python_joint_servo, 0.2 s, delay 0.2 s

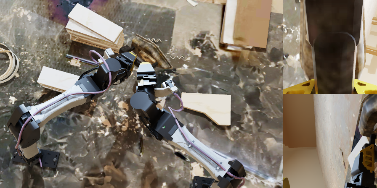R joints 59 102 96 -16 45 106, 356 -26 339, 94 20 -26, -25 -6 -97, 77. L joints -42 110 87 -4 -9 -103, 440 35 220, 76 -47 -44, 45 -11 89, 26. Camera 37 -63 1235, 25 4 -97, 16 -99 0
right.servo_j([1.038, 1.784, 1.684, -0.278, 0.794, 1.843])
right.gripper.move(0.077)
left.servo_j([-0.738, 1.913, 1.522, -0.072, -0.164, -1.793])
left.gripper.move(0.026)

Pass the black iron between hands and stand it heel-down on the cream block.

right.servo_j([1.042, 1.786, 1.693, -0.285, 0.799, 1.846])
right.gripper.move(0.076)
left.servo_j([-0.736, 1.850, 1.549, 0.211, -0.169, -1.793])
left.gripper.move(0.000)
